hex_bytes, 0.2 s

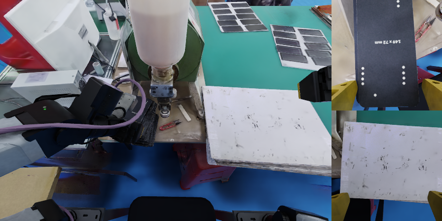R 360 248 210, 2 88 48, 100 -3 1, 94. L -133 421 216, 21 87 45, 91 -1 -41, 78. Camera 561, -1 84 54, 100 1 0

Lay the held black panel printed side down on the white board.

8008008008008008000007F97F98077FA7F78162DE
